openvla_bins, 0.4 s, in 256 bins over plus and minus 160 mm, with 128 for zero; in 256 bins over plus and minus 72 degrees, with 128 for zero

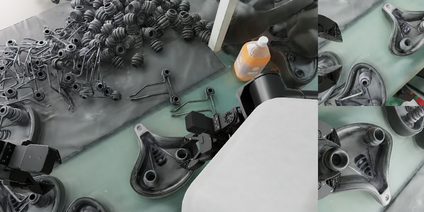R 74 164 791, -54 48 69, -2 -83 56, 50. L -267 174 628, 25 43 86, -14 90 -41, 50. Camera 873, 0 -41 -91

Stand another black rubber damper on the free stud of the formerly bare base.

130 126 124 128 128 128 182 128 128 128 128 128 128 137
